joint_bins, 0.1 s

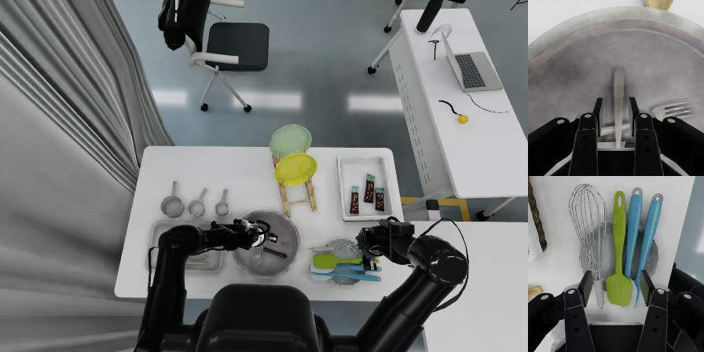R joints 107 -39 -67 94 -126 4 27, 289 -341 158, 0 0 -100, -100 -4 0, 60. L joints -75 0 20 -66 -138 14 -40, 378 8 56, 31 -18 -93, -29 -95 9, 29. Camera 75 -9 1268, 41 2 -91, 4 -100 -1

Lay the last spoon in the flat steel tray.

128 128 128 128 128 128 128 175 131 125 128 134 130 129 131 88
